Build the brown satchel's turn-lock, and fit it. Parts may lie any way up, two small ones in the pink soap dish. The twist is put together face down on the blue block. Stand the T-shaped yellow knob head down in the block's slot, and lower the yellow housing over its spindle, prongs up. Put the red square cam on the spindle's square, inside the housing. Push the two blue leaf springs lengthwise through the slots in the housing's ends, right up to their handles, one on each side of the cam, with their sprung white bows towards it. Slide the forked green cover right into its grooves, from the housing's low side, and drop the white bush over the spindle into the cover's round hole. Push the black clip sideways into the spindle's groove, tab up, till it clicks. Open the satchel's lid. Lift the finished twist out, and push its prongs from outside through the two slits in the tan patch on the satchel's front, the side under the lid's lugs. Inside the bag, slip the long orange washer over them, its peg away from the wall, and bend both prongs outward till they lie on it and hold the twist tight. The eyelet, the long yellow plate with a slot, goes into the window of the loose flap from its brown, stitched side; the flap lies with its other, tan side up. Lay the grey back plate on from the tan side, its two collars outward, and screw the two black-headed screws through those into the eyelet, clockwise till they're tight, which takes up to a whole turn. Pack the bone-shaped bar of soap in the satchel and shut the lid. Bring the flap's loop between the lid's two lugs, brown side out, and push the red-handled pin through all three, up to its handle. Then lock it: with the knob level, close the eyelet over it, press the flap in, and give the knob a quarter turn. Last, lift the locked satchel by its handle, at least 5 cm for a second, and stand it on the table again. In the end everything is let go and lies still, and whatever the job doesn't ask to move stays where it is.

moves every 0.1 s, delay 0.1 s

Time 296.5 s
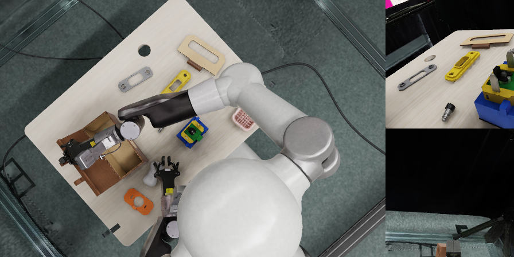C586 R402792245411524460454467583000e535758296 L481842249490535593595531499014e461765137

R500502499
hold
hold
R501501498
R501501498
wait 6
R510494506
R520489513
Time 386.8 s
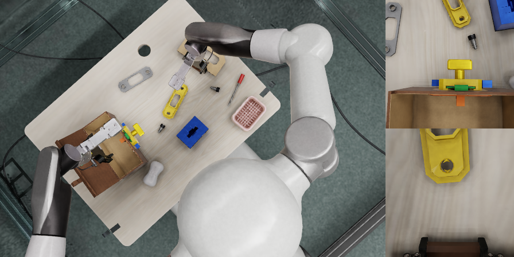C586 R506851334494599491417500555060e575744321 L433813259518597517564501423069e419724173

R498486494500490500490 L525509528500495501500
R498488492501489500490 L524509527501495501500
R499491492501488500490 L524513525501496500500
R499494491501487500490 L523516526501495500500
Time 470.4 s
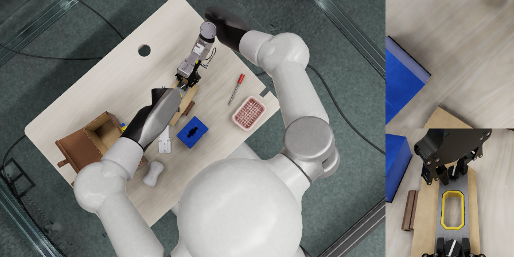C586 R495848313461565435414500552022e562752315 L481848291500600500400500495027e452741232

L499500500500478500500
L499500500500455501500
L501500498500447500500
L503500497500447499500
L502500498500447499500
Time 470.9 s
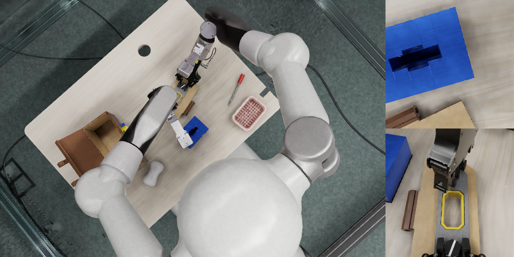C586 R495848313461565435414500552022e562752315 L481848292499600500421499438027e451745229

L502500498500447499500
L502500498500447499500
L502500497499448499500
L503500498499470499473
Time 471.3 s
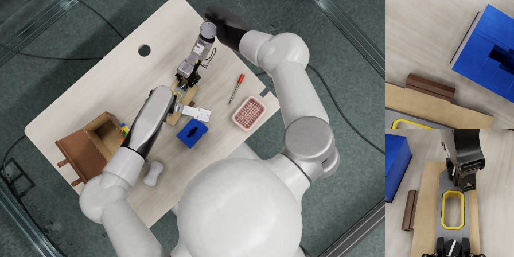C586 R495848313461565435414500552022e562752315 L481848292498600500488500401027e452752225

L504500499500492499473
L502500499500500499483
L502500500500500500483
L501500500500500500483
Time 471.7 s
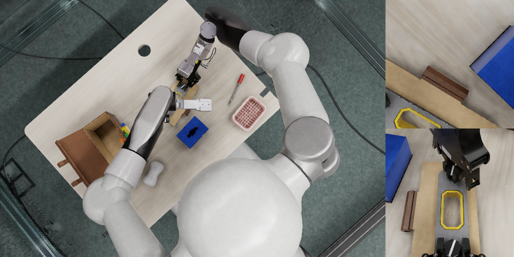C586 R495848313461565435414500552022e562752315 L481848291499600500504500400017e452753224

hold
L501501500
L501501500500522500490e496486508
L501501500500545500490e494479512
L500501500500554500490
L500502499499554501482
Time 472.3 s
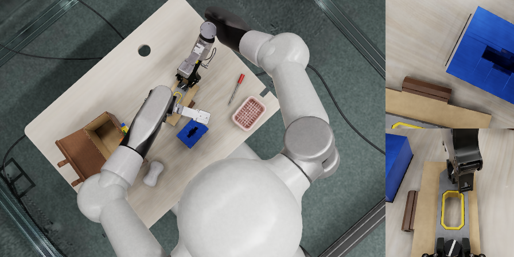C586 R495848313461565435414500551022e562752315 L481848291500600500464500407019e451748227

L500502499499554501481
L500501498500554501481
L499501499500553501490
L500500498499553501490
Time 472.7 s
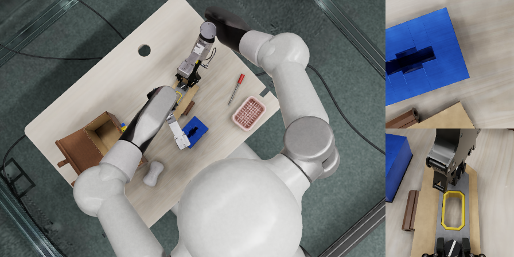C586 R495848313461565435414500551022e562752315 L481849292500600501408500460019e451742231

L501500498499531500514e504497504
L501500498499508500508e501504499
L502501498499500500507
hold
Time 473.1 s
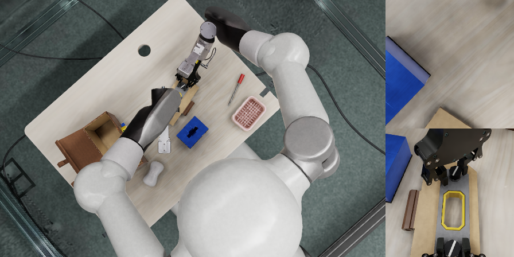C586 R495848313461565435414500552022e562752315 L481849291500600500400500496027e452740233

hold
hold
L501499501500478500500
L501499501501455500500
L500500499500447499500
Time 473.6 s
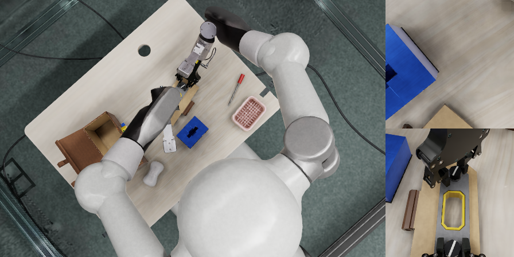C586 R495848313461565435414500552022e562752315 L481848292499600500404499474027e452742232

L501500497500447499500
L501500498500469500472e499514490
L502501497499492499472
L500501499500500499482
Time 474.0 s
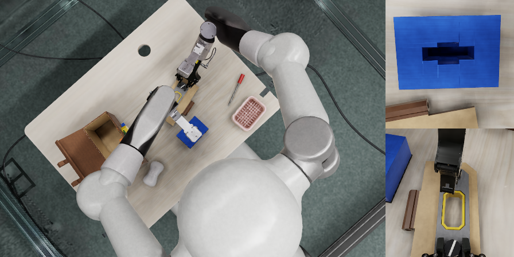C586 R495848313461565435414500552022e562752315 L481848291499600500432499426019e451748228

L500500499500500500482
L500500499500500500482
L500501499
hold
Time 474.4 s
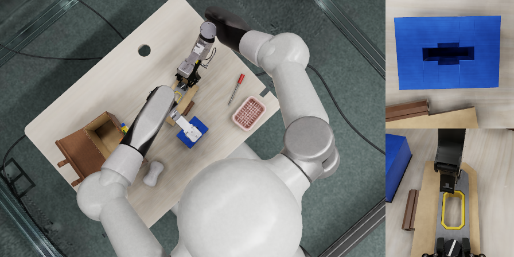C586 R495848313461565435414500552022e562752315 L481848291499600500432499426019e451748227

L500502500500512500490
L500502500500524500490
L500501499500528500490
L500501499500528500490
L500501499500517500490
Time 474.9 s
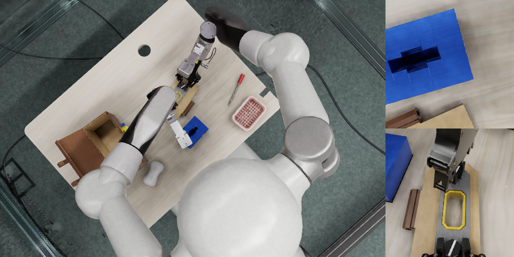C586 R495848313461565435414500551022e562752315 L481849291499600500413500451018e451746229

L502501498499506500490
L503501498
L503501498
L503501499
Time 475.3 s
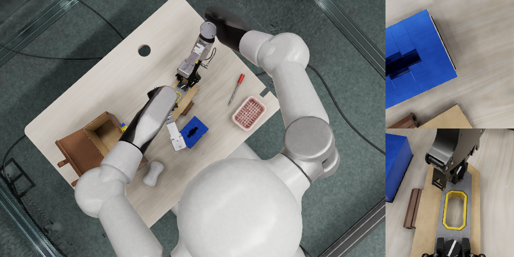C586 R495848313461565435414500551022e562752315 L480849291499600500408499460018e451744230

L503501499
L503501498
L503501498
L503501498
L503501498
L503501498
L503501498
L503501498
R500500500500501500511 L503501498500500500514
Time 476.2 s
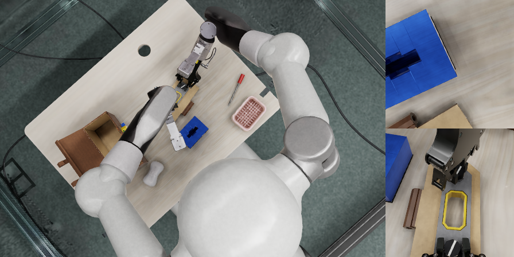C586 R495848313461565435414500551022e562752315 L480849291499600500408499460018e452744230

R500500500500501500511 L503501498500500500513
R501500499500499499507 L502501499500500499511
R503500498 L500500500
R503501498
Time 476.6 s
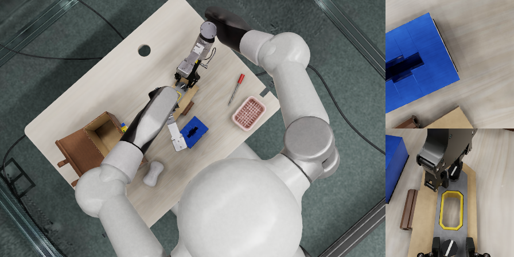C586 R494848314460565436415500553032e563752315 L481849291499600500408499460030e452745230

R503501498
R503501498
R503501497
R503501497
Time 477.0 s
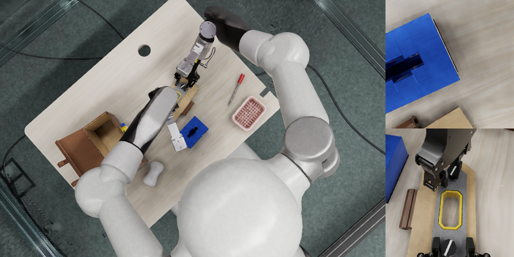C586 R494847314460565435415500553032e562752315 L481849291500600500408500460030e451745230

R504501497
R504501497
R504501497
R504501498
R503501498
R503501498
R502501498
R502501498
R502501498
R503501498
R503501498
R503501498
R503501498
R506492503 L500488500
R509484509 L500477500
R507484512 L499469495503497499537
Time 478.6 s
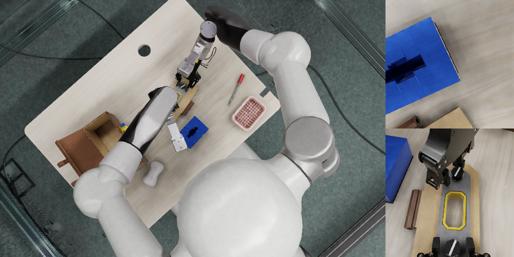C586 R496846314461565435414501552032e563751316 L482846290500600499408500460030e449743229

R503490508 L500468488505494497537
R501493504 L499469483506493496526
R500495503 L500470481507491496507
R500497501 L501470479507490495500
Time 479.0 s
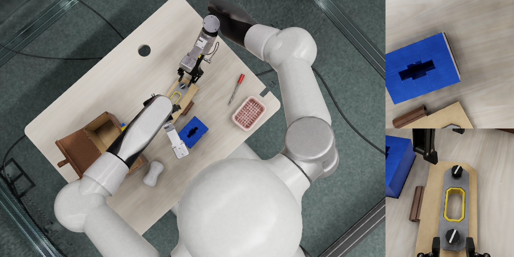C586 R497842317461565435414501552032e566749318 L483834286504600507413507452066e439739221

L501471478506491495500
L499473476506489494500e474483467
L499475473507486492500e475483463
L496484480504490495500
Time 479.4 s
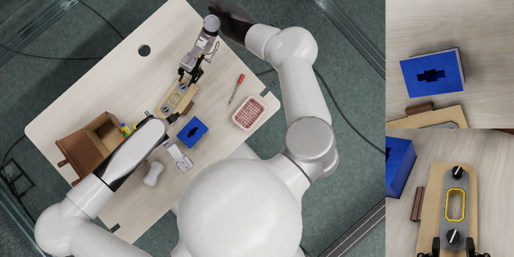C586 R498842317461565435414501552032e566748318 L484822277511598518423520440066e429735208

Re495496502 L496490479503489494500
Re494495502 L497490476504486492500
L495494469502483490500
L495497469501483489500
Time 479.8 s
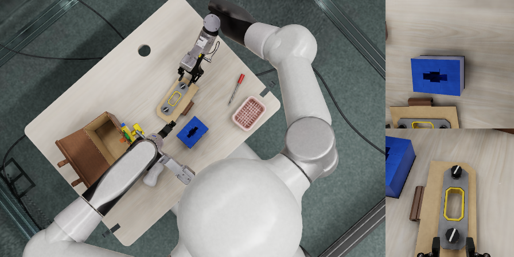C586 R498842317461565435415501552032e565747319 L482817268516595526438530428066e423732193

L494501471501483489500
L493504471500483489500
L493507471499483489500
L492508472499483489500
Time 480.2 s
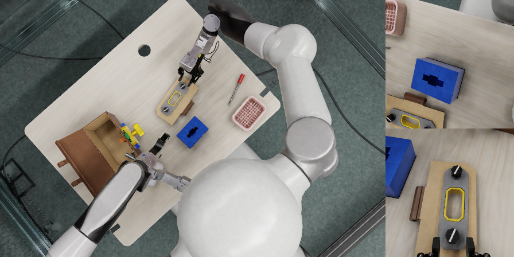C586 R498842317461565435414501552032e565747319 L480817258524591533462540416066e421733174

L492509472499483489500
L492510471499483489500
L492511471499483489500
L492512471498483489500
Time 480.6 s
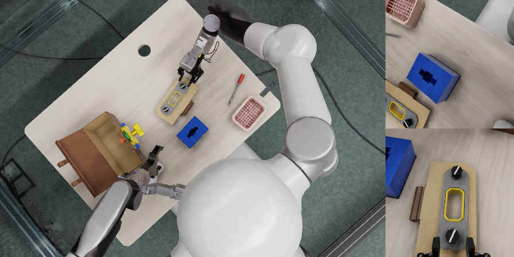C586 R497842317461565435414501552032e565747319 L477820248530587540491544411066e423731158

L493513472498483488500
Re495497501 L493513473498483488500
Re494496501 L491515473497483489500
L491515474497484489500
